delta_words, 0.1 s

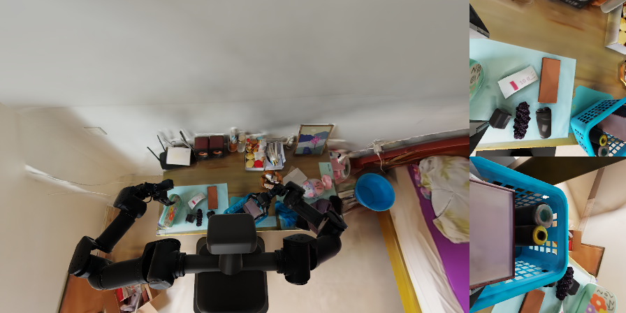R 123 1274 199, -64 63 -44, -57 -1 82, 99. L -322 1156 260, 49 87 10, 20 0 -98, 90. Camera 1396, 1 92 39, 100 -1 0

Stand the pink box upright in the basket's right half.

R down 2 near 1 tipaway 0 close 5 L close 1
